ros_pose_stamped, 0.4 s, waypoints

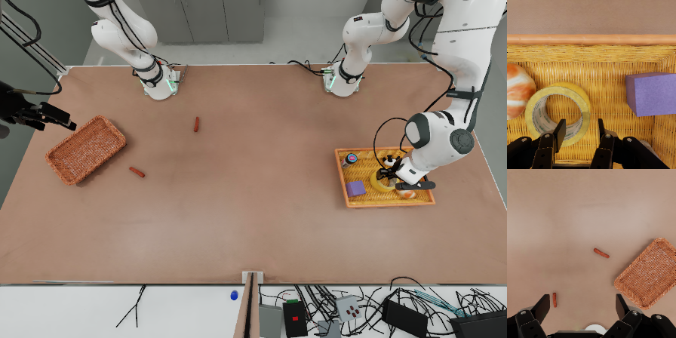R 532 -519 467, -8 3 -100, -3 -100 -2, 89. L 571 594 99, 0 0 -100, 2 -100 0, 45. Camera 822 25 938, -33 -1 -94, 0 100 -1
right_pose: {position: {x: 0.5316, y: -0.5189, z: 0.4673}, orientation: {x: -0.999, y: 0.016, z: 0.038, w: 0.013}}
right_gripper: {position: 0.0886}
left_pose: {position: {x: 0.5707, y: 0.5942, z: 0.0986}, orientation: {x: 1.000, y: 0.012, z: -0.001, w: 0.001}}
left_gripper: {position: 0.0455}

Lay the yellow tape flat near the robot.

left_pose: {position: {x: 0.5682, y: 0.5912, z: 0.0451}, orientation: {x: 1.000, y: 0.012, z: -0.002, w: 0.001}}
left_gripper: {position: 0.0450}
